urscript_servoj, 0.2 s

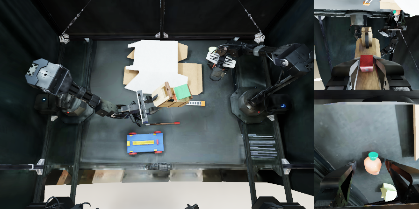R joints -54 -1 44 0 47 -120, 219 -311 18, 0 -1 -100, 39 92 -1, 61. L joints -18 8 49 142 57 19, -39 7 167, 21 -97 -8, 98 21 0, 22. Camera -315 26 1022, 30 0 -95, 0 -100 0
servoj([-0.9420, -0.0208, 0.7706, -0.0063, 0.8153, -2.0894]) # right
rq_move(9) # right
servoj([-0.3141, 0.1350, 0.8531, 2.4840, 0.9902, 0.3318]) # left
rq_move(165) # left

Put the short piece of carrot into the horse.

servoj([-0.9338, -0.0185, 0.7718, -0.0063, 0.8128, -2.0810]) # right
rq_move(166) # right
rq_move(255) # left
